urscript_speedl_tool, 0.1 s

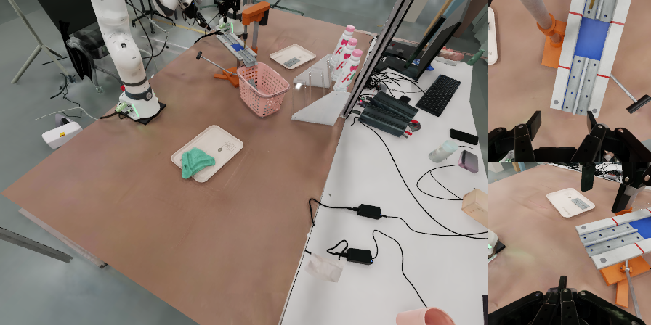R -179 634 1447, 69 71 15, 21 0 -98, 0. L -52 567 1413, 1 100 -1, -73 0 -69, 69. Camera 858, 4 81 58, 100 -5 0

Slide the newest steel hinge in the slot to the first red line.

speedl(in_tool([0.083, 0.018, 0.088, 0.09, 0.04, -0.01]), a=5) # right
rq_move(255) # right
speedl(in_tool([0.032, -0.132, -0.067, -0.01, -0.04, -0.44]), a=5) # left
rq_move(58) # left
